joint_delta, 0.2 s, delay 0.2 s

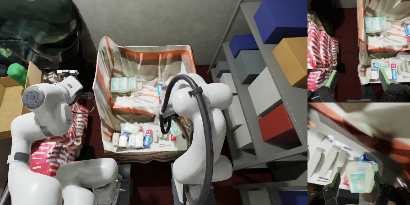R joints 4 27 8 -140 -12 147 -3, 367 -173 -58, -32 -12 -94, 46 -89 -5, 76. L joints 5 -64 7 -160 2 127 11, 350 313 404, 51 1 -86, 1 -100 -1, 91. Camera -82 -38 1125, 47 -1 -88, -3 -100 0

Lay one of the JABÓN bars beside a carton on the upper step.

R500503498503498496501499
